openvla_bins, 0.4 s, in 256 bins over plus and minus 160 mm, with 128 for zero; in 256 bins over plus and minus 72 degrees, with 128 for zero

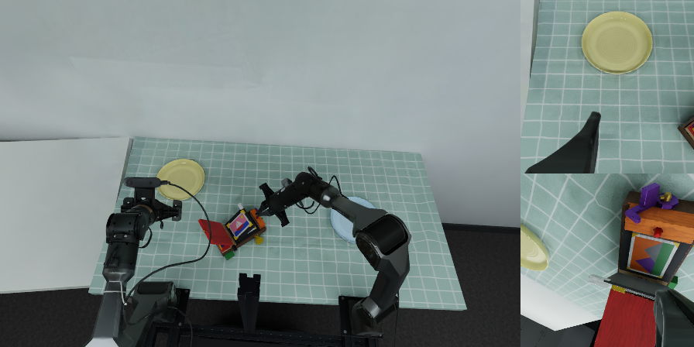R 0 128 981, -60 46 65, 50 85 -14, 0. L -281 86 840, -4 -10 99, 100 7 5, 97. Camera 1025, 3 -53 -85

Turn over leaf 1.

128 128 128 128 128 128 0 128 128 128 128 128 128 249
